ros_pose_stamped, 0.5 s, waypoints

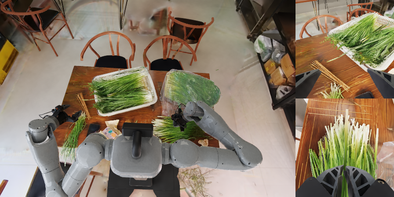R 241 -218 137, -3 34 -94, 100 8 0, 6. L 259 416 252, 76 -28 -59, -37 -93 -3, 79. Camera -148 -41 1213, 47 1 -88, 6 -100 2
right_pose: {position: {x: 0.2407, y: -0.2183, z: 0.1367}, orientation: {x: -0.668, y: -0.724, z: -0.117, w: 0.126}}
right_gripper: {position: 0.0062}
left_pose: {position: {x: 0.2590, y: 0.4162, z: 0.2521}, orientation: {x: 0.873, y: -0.173, z: 0.450, w: 0.073}}
left_gripper: {position: 0.0788}

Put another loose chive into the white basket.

right_pose: {position: {x: 0.3269, y: -0.0676, z: 0.1676}, orientation: {x: -0.648, y: -0.742, z: -0.112, w: 0.128}}
right_gripper: {position: 0.0048}
